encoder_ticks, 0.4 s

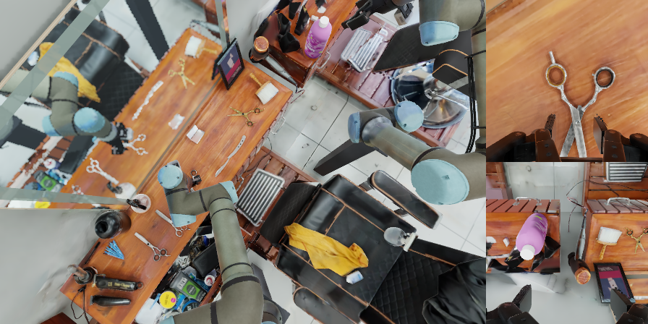R joints 45 -127 111 -95 -70 -40, 374 -525 430, 48 2 -88, 0 100 2, 87. L joints 53 -63 103 -130 -90 -186, 550 218 39, -1 0 -100, -51 -86 0, 45. Camera 295 181 1221, 11 -15 -98, -82 -57 0
2559,603,3306,969,1250,1594,87,2648,1328,3218,573,1025,-70,45

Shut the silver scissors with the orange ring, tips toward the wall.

2559,603,3306,969,1250,1594,87,2642,1335,3208,576,1025,-59,45
